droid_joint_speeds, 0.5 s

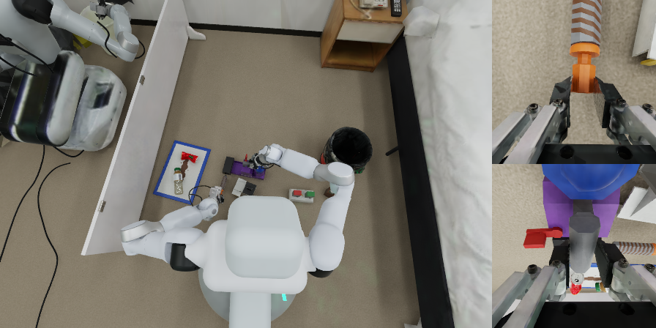R joints 7 65 -74 72 -134 27 24, 489 31 142, 9 45 -89, -98 19 0, 24. L joints 52 -39 34 -102 -72 19 -41, 308 202 49, 42 -7 -90, -17 -99 0, 22. Camera 29 30 1491, 32 1 -95, 5 -100 0

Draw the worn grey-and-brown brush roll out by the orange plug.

[0.00, 0.00, 0.00, 0.00, 0.00, 0.00, 0.00, 0.56, 0.01, 0.00, -0.01, 0.00, 0.01, 0.00, 0.00, 1.00]
